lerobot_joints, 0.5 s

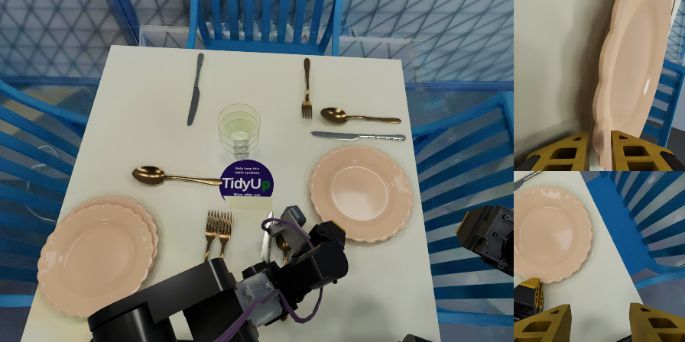R joints -17 56 70 -78 0 10, 190 -289 252, 40 -13 -91, -45 -89 -7, 35. L joints -63 112 37 40 -18 -103, 240 -130 25, 63 -55 -54, 42 -35 84, 10. Camera 93 25 698, 38 1 -92, 2 -100 0
{"right_j1.pos": -17.3, "right_j2.pos": 56.4, "right_j3.pos": 69.9, "right_j4.pos": -78.5, "right_j5.pos": 0.2, "right_j6.pos": 10.4, "right_grip.pos": 37, "left_j1.pos": -62.9, "left_j2.pos": 111.9, "left_j3.pos": 36.9, "left_j4.pos": 39.8, "left_j5.pos": -18.5, "left_j6.pos": -103.3, "left_grip.pos": 10}

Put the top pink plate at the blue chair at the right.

{"right_j1.pos": -17.3, "right_j2.pos": 56.4, "right_j3.pos": 69.9, "right_j4.pos": -78.5, "right_j5.pos": 0.2, "right_j6.pos": 10.4, "right_grip.pos": 37, "left_j1.pos": -62.9, "left_j2.pos": 111.9, "left_j3.pos": 36.9, "left_j4.pos": 39.7, "left_j5.pos": -18.5, "left_j6.pos": -103.3, "left_grip.pos": 23}
